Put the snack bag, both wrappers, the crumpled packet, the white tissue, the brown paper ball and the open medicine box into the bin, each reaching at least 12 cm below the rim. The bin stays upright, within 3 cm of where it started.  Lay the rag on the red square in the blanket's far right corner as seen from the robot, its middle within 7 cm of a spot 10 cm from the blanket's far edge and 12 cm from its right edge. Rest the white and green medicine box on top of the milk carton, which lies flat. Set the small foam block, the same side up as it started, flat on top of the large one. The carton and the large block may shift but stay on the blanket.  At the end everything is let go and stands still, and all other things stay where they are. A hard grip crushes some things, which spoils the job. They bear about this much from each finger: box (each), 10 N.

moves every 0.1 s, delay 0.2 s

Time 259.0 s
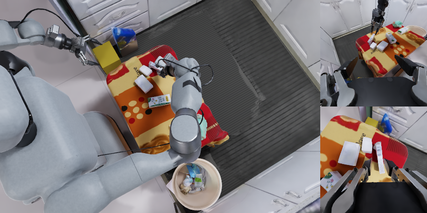C578 R499779364465586536559490581036e520666260 L433746369579562496494501400101e306655331

R496499507
R498499507501499501500
R497499506
R498499504
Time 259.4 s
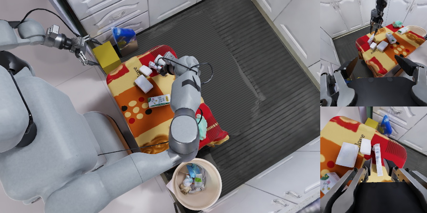C578 R499779366464586536557489582036e519669261 L433746369579562496494501400101e306655331

R499500501e500506498
Re500506497
R498500500
hold
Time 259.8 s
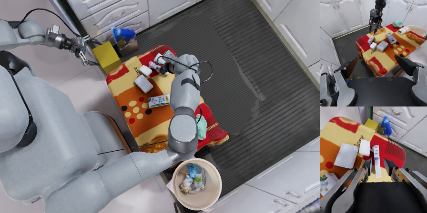C578 R498779368463586536556489582036e519670262 L433746369579562496494501400101e306655331

hold
hold
hold
hold
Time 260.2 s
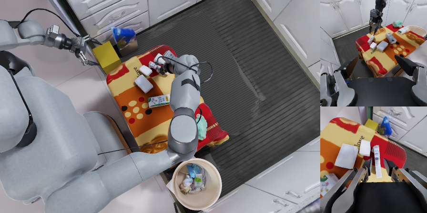C578 R498779368463586536556489582036e519671261 L433746369579562496494501400101e306655331

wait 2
R500515501501500500495
R501530503501500500495
R501537502500500500495
R503527502500500500495e488526505
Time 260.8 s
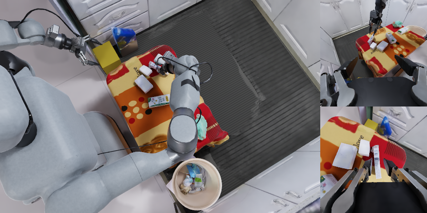C578 R498782368463585537556488582034e518673262 L433746369579562496494501400101e306655331

R505517502500501499495e492521501
R502507503500501500495
R500503502500500500495
R500500502500500500495
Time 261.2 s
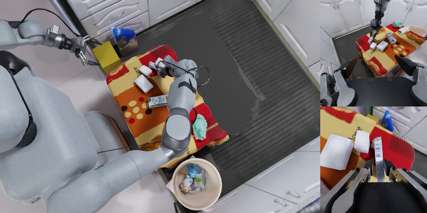C578 R499792368464586537556488582028e514682264 L433746369579562496494501400101e306655331

R500500501500500500495
R500500501500500500495
R500500501501500500495
hold
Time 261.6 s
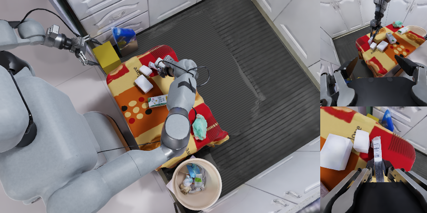C578 R499792369464586537556489582022e513683264 L433746369579562496494501400101e306655331

hold
hold
hold
hold
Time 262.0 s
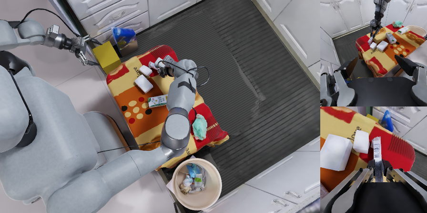C578 R499792369463585537556488582019e513683264 L433746369579562496494501400101e306655331

R500500500500500500495
R500500500500500500495
hold
hold
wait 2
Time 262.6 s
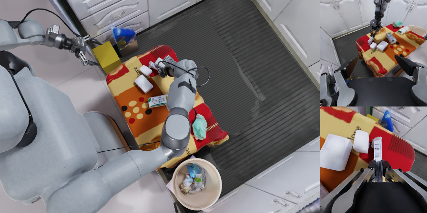C578 R499792369463585537556488582015e514682264 L433746369579562496494501400101e306655331

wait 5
R500491500
R500482500
R501467501e511490488
R500458501e512488485
R498470504
R497487503
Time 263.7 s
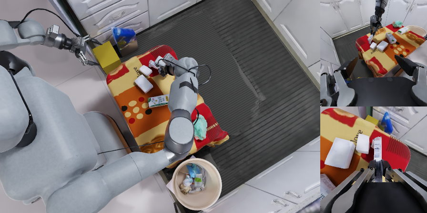C578 R499784368464586537556488582015e516680261 L433746369579562496494501400101e306655331

R498500499
hold
hold
hold
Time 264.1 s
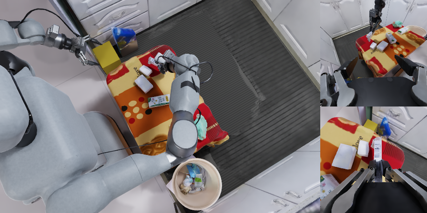C578 R499779369463585537556488582015e519677258 L433746369579562496494501400101e306655331

R504479487496506499500
R508458475492511498500
R508442471493511498500
R504443471493511498500e517471466
R505461468494509498500e513480468
R504473470495507499500
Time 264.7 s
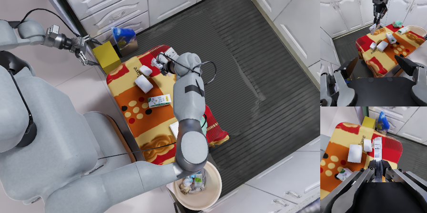C578 R503764358471590533568495573015e525668249 L433746369579562496494501400101e306655331

R506482470495506499500
R509490470496506498500
R510497467496507498500
R510502465495508499500e504481478
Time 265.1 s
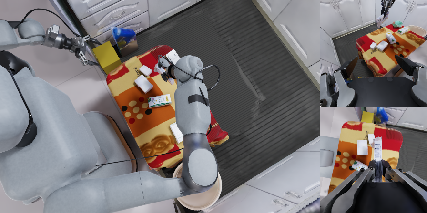C578 R507754346477593528576499565015e529661237 L433746369579562496494501400101e306655331

R510503466495507499500e503467485
R514505465494507497500
R515506464494507497500
R513506464494507498500
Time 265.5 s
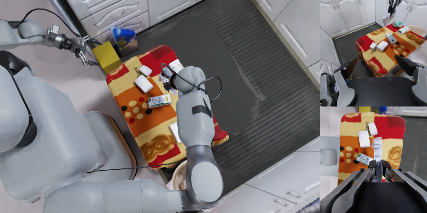C578 R511755332481595524583502556015e530653229 L433746369579562496494501400101e306655331

R513506464494507498500e497468491
R514506464494507498500
R514506463494507498500
R513506463494508498500e496476491
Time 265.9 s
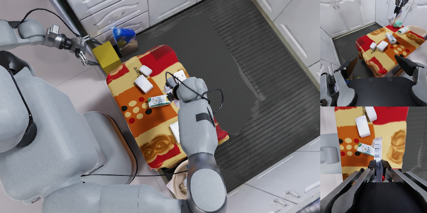C578 R516758319486597518589504546015e530642224 L433746369579562496494501400101e306655331

R513506464494508498500e495475493
R514505464495507498500
R514506464495507498500
R512506465494508499500e495481495
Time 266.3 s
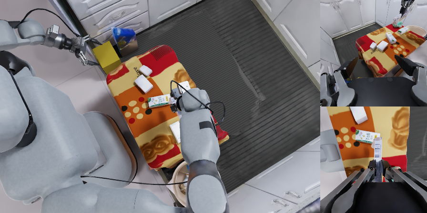C578 R521760304490599512593506536015e529633221 L433746369579562496494501400101e306655331

R512505465494508498500e494480499
R515505464494507497500
R513506464494507498500
R513506465495508499500
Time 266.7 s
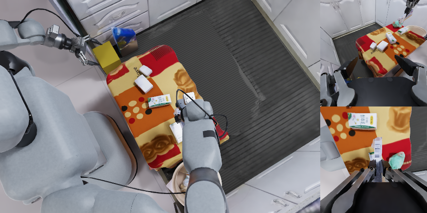C578 R527762290493600505597506524015e527628217 L433746369579562496494501400101e306655331

R513506465495508499500
R513506464494508498500e495487500
R513506464494508498500e495486502
R514505464494507498500
